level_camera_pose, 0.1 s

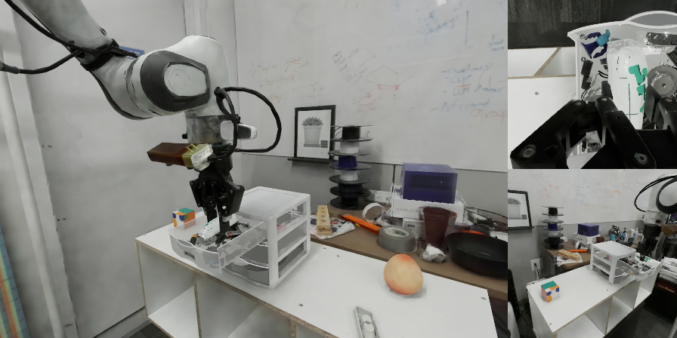R -82 207 478, 0 100 0, -76 0 65, 34. Camera 381, -1 19 98, 100 5 0
R479552370500600500424500565034

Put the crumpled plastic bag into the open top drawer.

R480556370500600500424500565000
